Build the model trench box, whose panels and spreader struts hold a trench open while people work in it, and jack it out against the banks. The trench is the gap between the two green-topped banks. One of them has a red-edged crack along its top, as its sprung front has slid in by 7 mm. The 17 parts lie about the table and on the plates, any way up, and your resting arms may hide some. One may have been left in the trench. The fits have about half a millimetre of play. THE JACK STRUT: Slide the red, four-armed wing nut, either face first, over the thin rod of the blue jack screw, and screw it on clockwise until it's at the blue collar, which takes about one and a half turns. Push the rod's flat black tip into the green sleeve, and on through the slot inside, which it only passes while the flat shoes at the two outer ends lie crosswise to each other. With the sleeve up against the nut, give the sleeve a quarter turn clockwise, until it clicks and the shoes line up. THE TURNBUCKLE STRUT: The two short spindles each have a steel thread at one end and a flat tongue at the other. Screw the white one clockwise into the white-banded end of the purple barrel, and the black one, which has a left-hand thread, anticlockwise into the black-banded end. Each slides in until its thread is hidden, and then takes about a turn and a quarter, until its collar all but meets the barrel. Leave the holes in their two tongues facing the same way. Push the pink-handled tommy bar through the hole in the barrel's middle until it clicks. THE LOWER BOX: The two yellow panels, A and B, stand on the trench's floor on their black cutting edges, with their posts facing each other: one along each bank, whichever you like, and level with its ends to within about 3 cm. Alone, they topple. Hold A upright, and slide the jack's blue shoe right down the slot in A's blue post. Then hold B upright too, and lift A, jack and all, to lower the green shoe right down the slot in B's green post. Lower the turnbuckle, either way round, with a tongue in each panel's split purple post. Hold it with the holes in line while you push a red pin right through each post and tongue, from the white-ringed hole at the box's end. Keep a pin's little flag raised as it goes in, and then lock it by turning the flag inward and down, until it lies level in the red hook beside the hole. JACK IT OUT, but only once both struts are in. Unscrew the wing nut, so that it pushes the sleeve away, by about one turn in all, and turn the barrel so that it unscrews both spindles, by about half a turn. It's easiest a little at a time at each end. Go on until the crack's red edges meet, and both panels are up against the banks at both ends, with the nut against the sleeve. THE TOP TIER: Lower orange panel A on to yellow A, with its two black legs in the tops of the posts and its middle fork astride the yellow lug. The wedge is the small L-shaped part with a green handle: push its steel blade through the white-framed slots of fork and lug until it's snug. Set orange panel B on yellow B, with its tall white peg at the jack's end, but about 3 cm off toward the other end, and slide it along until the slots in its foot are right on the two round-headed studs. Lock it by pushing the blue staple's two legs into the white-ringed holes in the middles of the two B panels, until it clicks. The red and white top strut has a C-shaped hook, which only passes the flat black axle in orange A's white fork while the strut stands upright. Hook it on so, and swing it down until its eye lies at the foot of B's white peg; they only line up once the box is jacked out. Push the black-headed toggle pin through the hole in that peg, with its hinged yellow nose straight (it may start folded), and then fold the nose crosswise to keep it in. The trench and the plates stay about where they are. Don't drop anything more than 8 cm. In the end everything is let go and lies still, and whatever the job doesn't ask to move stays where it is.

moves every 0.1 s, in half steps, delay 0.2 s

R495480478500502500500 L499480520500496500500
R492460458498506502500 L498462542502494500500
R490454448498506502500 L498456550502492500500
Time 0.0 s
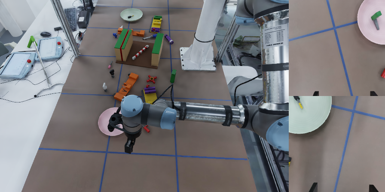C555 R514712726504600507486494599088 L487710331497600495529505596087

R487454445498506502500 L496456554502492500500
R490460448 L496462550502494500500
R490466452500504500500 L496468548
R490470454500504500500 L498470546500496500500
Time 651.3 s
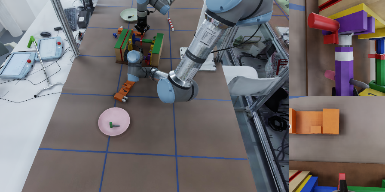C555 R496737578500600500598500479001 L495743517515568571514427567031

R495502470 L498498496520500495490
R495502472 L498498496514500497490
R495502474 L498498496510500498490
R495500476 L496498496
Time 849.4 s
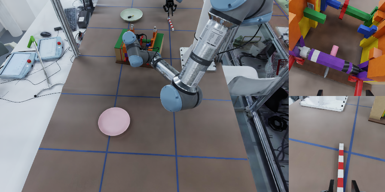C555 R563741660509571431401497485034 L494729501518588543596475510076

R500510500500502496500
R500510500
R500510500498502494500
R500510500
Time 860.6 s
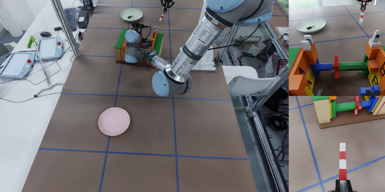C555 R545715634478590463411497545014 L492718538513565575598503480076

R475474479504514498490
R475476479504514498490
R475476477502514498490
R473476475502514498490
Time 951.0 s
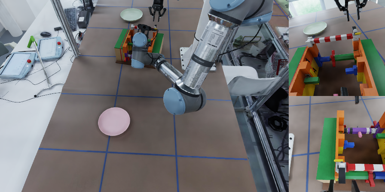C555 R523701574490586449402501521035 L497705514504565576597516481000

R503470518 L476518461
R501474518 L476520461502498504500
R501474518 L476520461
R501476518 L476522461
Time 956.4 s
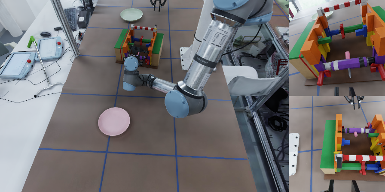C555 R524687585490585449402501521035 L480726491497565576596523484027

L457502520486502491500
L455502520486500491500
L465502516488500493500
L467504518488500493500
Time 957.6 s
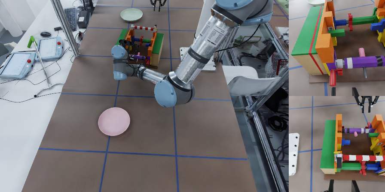C555 R524687585490585449402501521035 L468728499505576565597511480032

L480508511494500496500
L484508509494500496500
L486510509494500496500
L488510507494500496500
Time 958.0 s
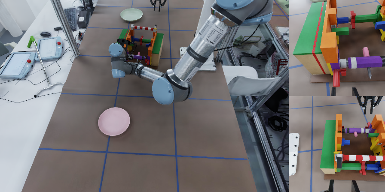C555 R524687585490585449402501521035 L465730501507578562598508479032

L488510507
L490508504
L492508504
L492506504496498498500
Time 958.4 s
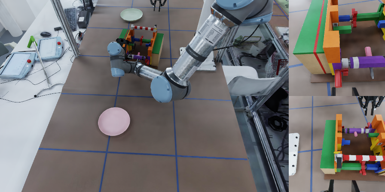C555 R524687585490585449402501521035 L464731502508579560598506479032

L494506504
L494506504
L496506504
L496508504498500498500
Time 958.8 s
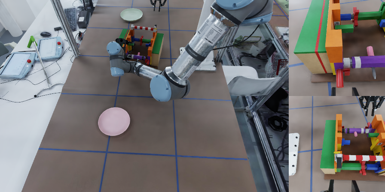C555 R524687585490585449402501521035 L463732502508580559598505479032

L496508504
L496508504
L498506504498500498500
L498506504
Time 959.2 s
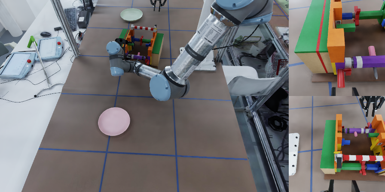C555 R524687585490585449402501521035 L463732503508581559598505480032

L498506504496500498500
L498506504
L498506504
L498504504
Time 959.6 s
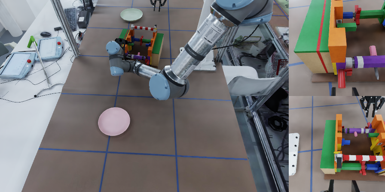C555 R524687585490585449402501521035 L462733503509581558598504480032

hold
hold
hold
hold
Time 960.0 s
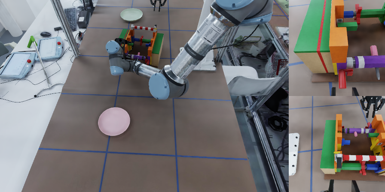C555 R524687585490585449402501521035 L462734504509582557598503479032

hold
L502508504
L502514510
L503520514
L503522516
L503522516500500502500
L503522514
L503520514
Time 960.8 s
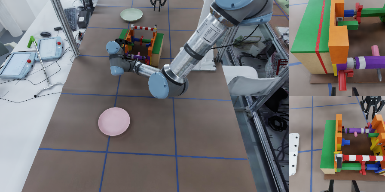C555 R524687585490585449402501521035 L462736505510582557598503479032

L501516512
L500514510
L500512510502500502500
L500512510
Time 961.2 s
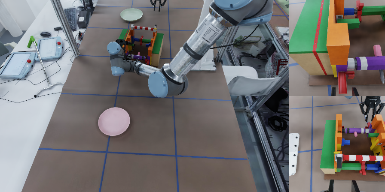C555 R524687585490585449402501521035 L463739507509582557598503479032

L500510508
L500510508
L500510508
L500508506
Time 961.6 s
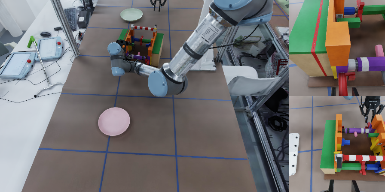C555 R524687585490585449402501521035 L463740508509582557598504479032

L500508506500500502500
L500506504
L500506504
L500506504
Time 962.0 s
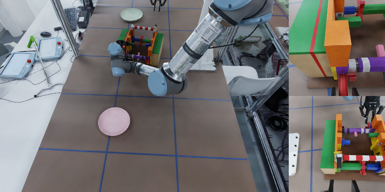C555 R524687585490585449402501521035 L463741509509581557598504479032

L500506506
L500506506
L500506506
L500504504
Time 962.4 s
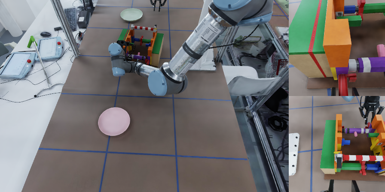C555 R524687585490585449402501521035 L463742509508582557598505479032

L500504504
L500504504
L500504504
L498502502500500502467
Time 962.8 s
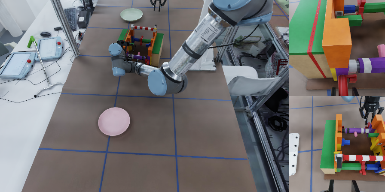C555 R524687585490585449402501521035 L463743510508582557598505479032

L498502502500500502467
L498500502500500502467
hold
L500500500500500502476
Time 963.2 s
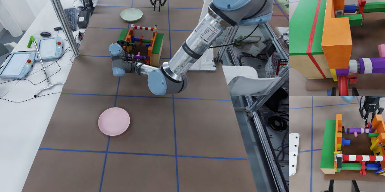C555 R524687585490585449402501521035 L463743510508582557598505479032

L500498500500500500482
L500498500500500500483
L500498500500500500483
hold
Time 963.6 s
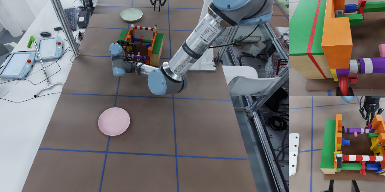C555 R524687585490585449402501521035 L463743510508582557598506479017

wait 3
L500500498505500514490
L500500498507500528490
L498500500510500542490
L498500500510500550490
L500500500508500540490
